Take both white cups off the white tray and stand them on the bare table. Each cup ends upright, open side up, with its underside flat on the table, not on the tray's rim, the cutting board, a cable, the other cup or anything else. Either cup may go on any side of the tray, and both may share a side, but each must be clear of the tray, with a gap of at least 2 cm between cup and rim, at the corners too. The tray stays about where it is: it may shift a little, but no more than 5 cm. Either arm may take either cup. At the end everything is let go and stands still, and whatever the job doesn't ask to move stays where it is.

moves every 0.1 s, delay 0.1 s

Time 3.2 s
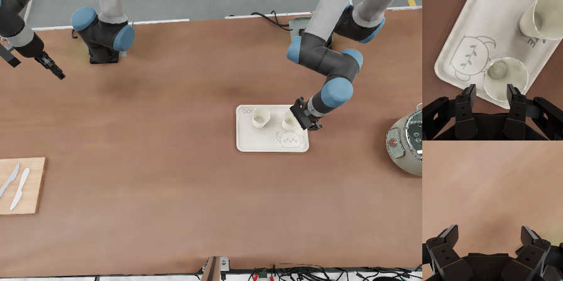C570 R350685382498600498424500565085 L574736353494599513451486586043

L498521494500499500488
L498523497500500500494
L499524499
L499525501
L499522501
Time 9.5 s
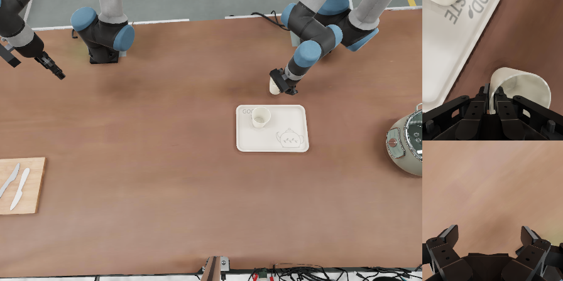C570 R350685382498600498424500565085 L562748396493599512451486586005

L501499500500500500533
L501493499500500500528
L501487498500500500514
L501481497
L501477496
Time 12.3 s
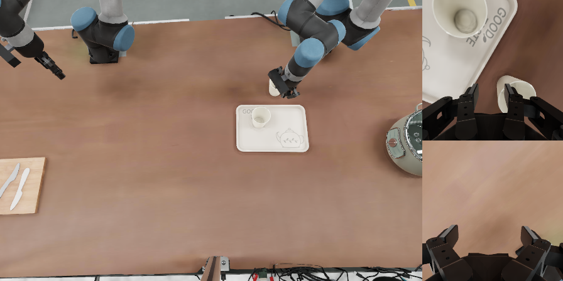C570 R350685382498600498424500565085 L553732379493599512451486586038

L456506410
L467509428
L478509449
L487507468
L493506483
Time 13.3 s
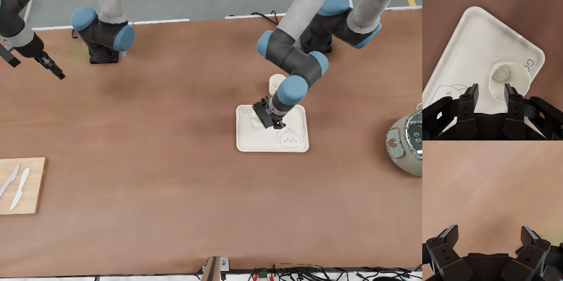C570 R350685382498600498424500565085 L541734353493599512451486586038

hold
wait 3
L500506501
L500512502
L500517503
L499522503
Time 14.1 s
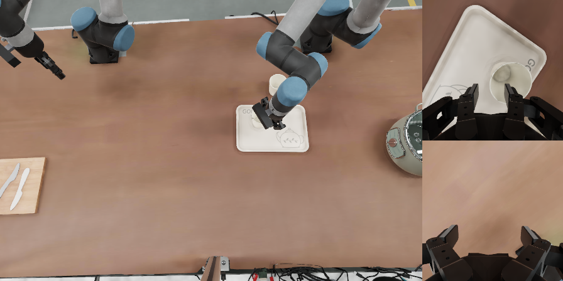C570 R350685382498600498424500565085 L541735353493599512451486586038

L499520503
L498521503500500500492
L498522504500500500492
L498523504500500500492
L497524504
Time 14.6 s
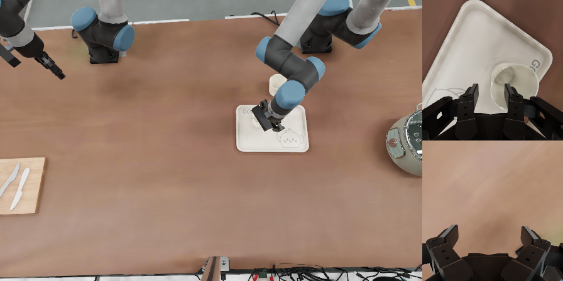C570 R350685382498600498424500565085 L542741354493599512451486586036

L497521504500500500495
L497516504
L498511503
L498507502500500500470
L498503502500500500470
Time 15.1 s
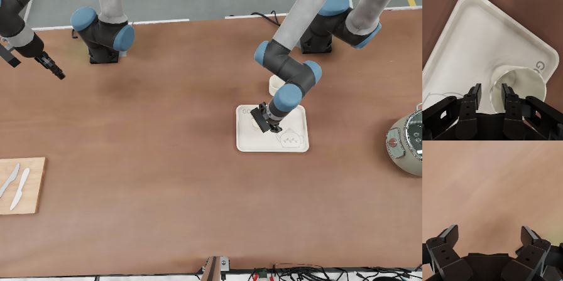C570 R350685382498600498424500565085 L541746355493599512451486586030

L499501502500500500470
L499500502
L499500501500500500477
L499500501500500500491
L499494501500500500493
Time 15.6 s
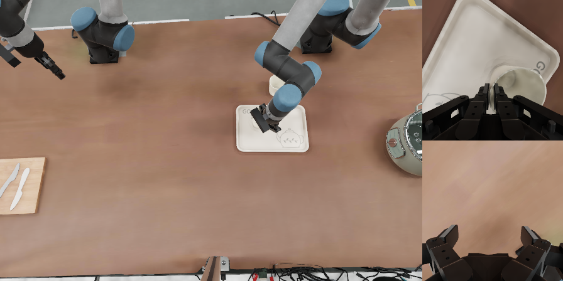C570 R350685382498600498424500565085 L541747355493599512451486586007

L499488501500500500493
L499482501500500500493
L499477500
L498473500
L498472499
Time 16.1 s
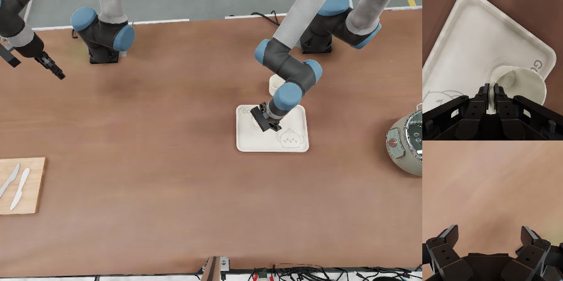C570 R350685382498600498424500565085 L541744355494599512450486586007

L498471499
L498476499
L499482499
L499487499
L499491499
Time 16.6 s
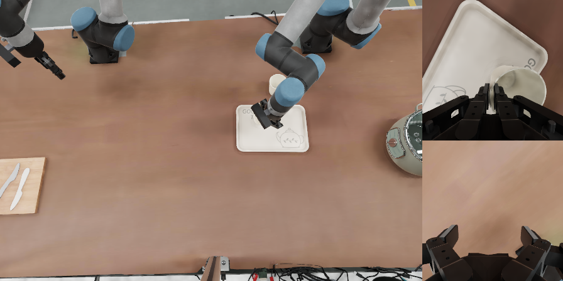C570 R350685382498600498424500565085 L541738355494599512450486586007

L498493499
L498494498
L498495499
L499497499
hold
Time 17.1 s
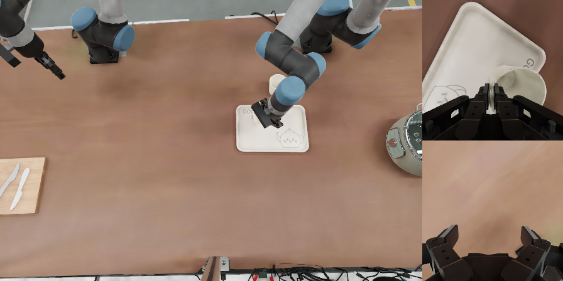C570 R350685382498600498424500565085 L541736355493599512451486586007

hold
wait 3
L495503512
L484508543
L475515582
L472521616
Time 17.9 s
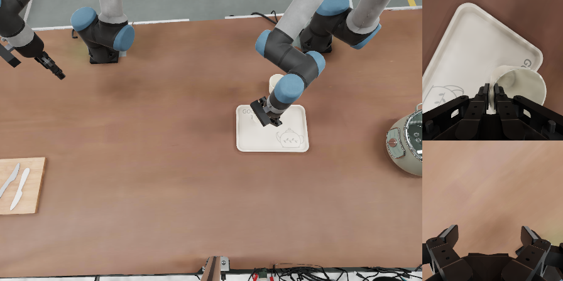C570 R350685382498600498424500565085 L538737360493599512451486586007

L478519601
L486520604
L494517585
L498513562
L500509540
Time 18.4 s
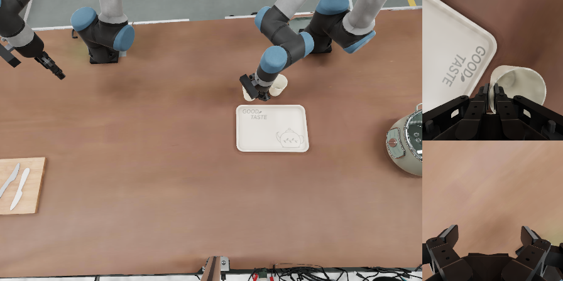C570 R350685382498600498424500565085 L532742390493599512451487586006

L501506522
L501503511
L501502505
L501501503
hold
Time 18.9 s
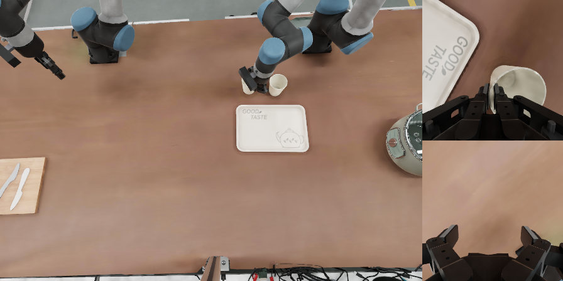C570 R350685382498600498424500565085 L532743396493599512451486586006

hold
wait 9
L500507499
L500513500
L500516500
L501515500
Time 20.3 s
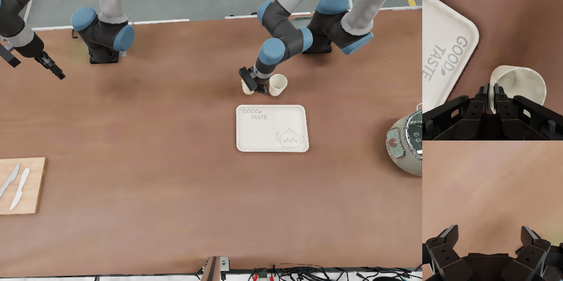C570 R350685382498600498424500565085 L532745396493599512451486586006

L501513501
L501510501
L501507501
L502504501500500500532
L502502501500500500532
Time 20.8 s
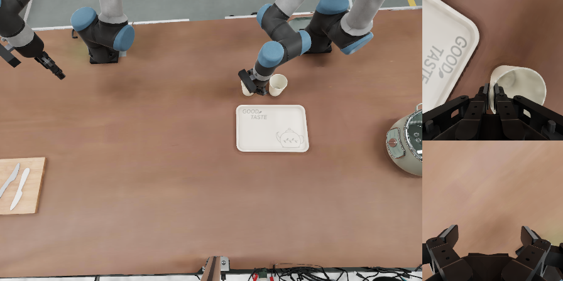C570 R350685382498600498424500565085 L532747396493599512451486586006

L502501501500500500532
L502500501500500500532
L501494500500500500540
L502488499500500500535
L502482498500500500522
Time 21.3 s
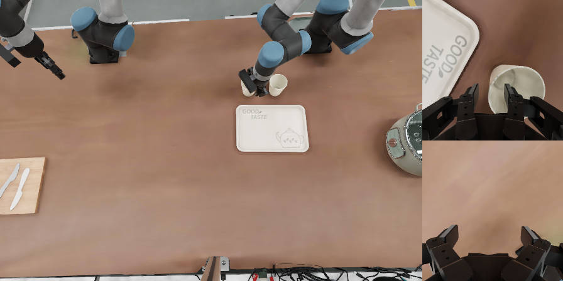C570 R350685382498600498424500565085 L532747396493599512451486586038

L502478497500500500522
L501475497500500500516
L501477497500500500505
L501476497500500500525
L501476497500500500525
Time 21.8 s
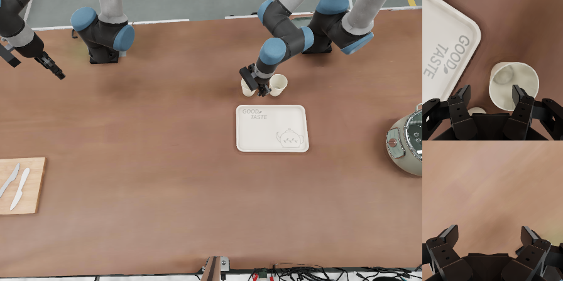C570 R350685382498600498424500565085 L533741395494599512450486586060

L501475497500500501525
L501474497500500501525
L501473497500500501518
L501474497500500501505
L500479498
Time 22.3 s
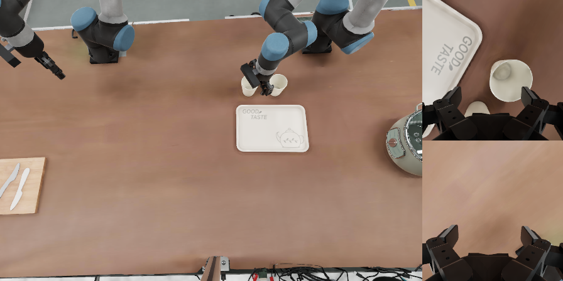C570 R350685382498600498424500565085 L533735394493599512450486586085

L500485498
L500490499
L499494499
L499496500
L499497500
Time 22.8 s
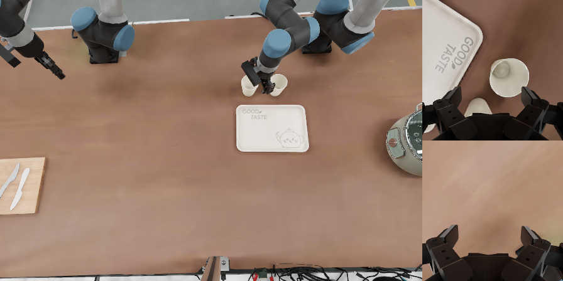C570 R350685382498600498424500565085 L533732394493599512450486586085

L499497500
hold
hold
hold
hold
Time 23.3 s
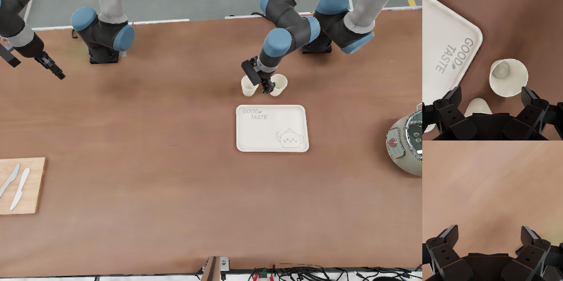C570 R350685382498600498424500565085 L533731394493599512451486586085

hold
hold
hold
hold
hold
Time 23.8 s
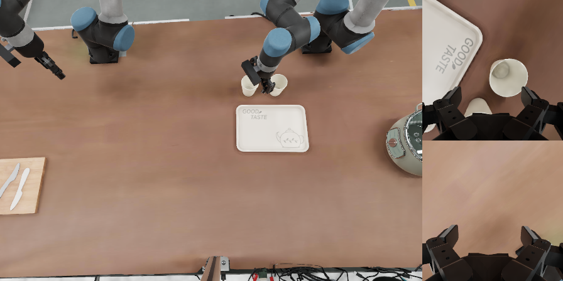C570 R350685382498600498424500565085 L533731394493599512451486586085

hold
hold
hold
hold
hold
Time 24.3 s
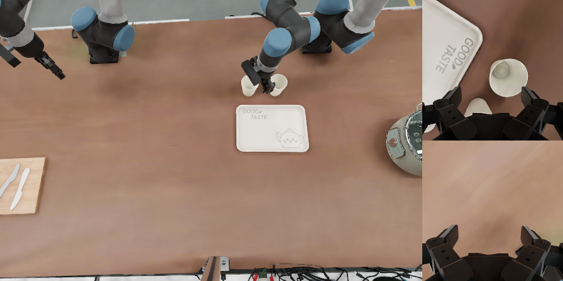C570 R350685382498600498424500565085 L533731394493599512451486586085

hold
hold
hold
hold
hold
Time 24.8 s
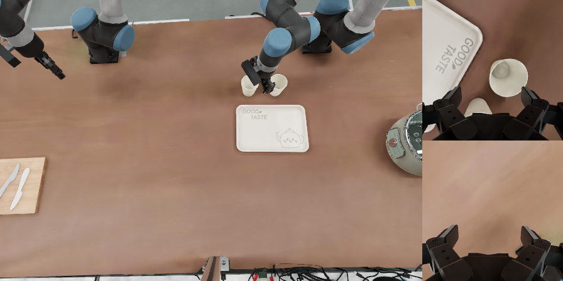C570 R350685382498600498424500565085 L533731394493599512451486586085

done
